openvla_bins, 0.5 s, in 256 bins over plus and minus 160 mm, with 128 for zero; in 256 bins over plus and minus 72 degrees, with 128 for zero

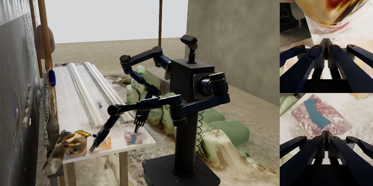R -26 273 1769, -35 92 -16, -81 -21 55, 0. L -302 353 1552, -56 78 27, -3 -34 94, 0. Base. Camera 885, 0 -94 -34

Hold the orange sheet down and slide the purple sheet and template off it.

132 127 130 128 128 128 0 128 128 128 128 128 128 0 128 128 128
